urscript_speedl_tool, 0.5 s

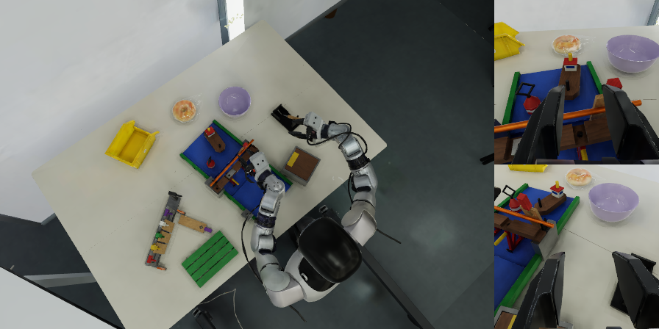R 163 1044 464, -86 41 30, 32 -2 95, 41. L -12 1063 369, -61 22 76, 79 7 61, 30. Camera 1215, 0 95 30, 100 0 0

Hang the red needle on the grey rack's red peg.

speedl(in_tool([0.000, 0.000, 0.000, 0.00, 0.00, 0.00]), a=5) # right
rq_move(130) # right
speedl(in_tool([-0.047, 0.044, 0.037, -0.06, -0.01, 0.01]), a=5) # left
rq_move(161) # left
